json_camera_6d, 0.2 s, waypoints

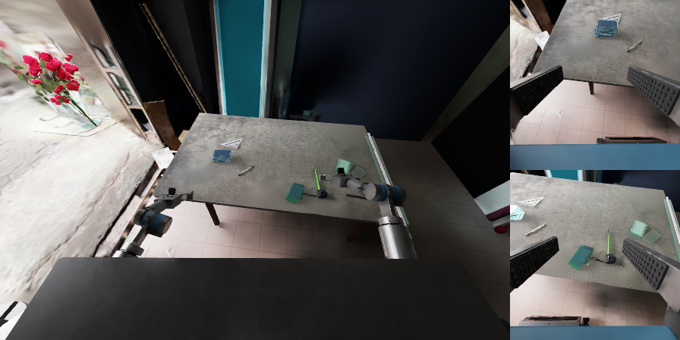R 394 24 935, 0 -14 99, 100 0 0, 92. L -386 121 943, 0 -11 99, 100 0 0, 93. Base. Camera 1166, 0 -64 -77
{"right": {"position": [0.394, 0.024, 0.935], "rotation": [-0.002, -0.990, -0.138, 1.000, -0.002, 0.004], "gripper": 0.092}, "left": {"position": [-0.386, 0.121, 0.943], "rotation": [0.001, -0.994, -0.106, 1.000, 0.001, 0.005], "gripper": 0.093}, "base": [0.000, 0.000, 0.000]}

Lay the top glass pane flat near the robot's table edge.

{"right": {"position": [0.394, 0.024, 0.935], "rotation": [-0.002, -0.990, -0.139, 1.000, -0.002, 0.004], "gripper": 0.093}, "left": {"position": [-0.386, 0.122, 0.943], "rotation": [0.001, -0.994, -0.107, 1.000, 0.000, 0.005], "gripper": 0.093}, "base": [0.010, 0.001, 0.012]}
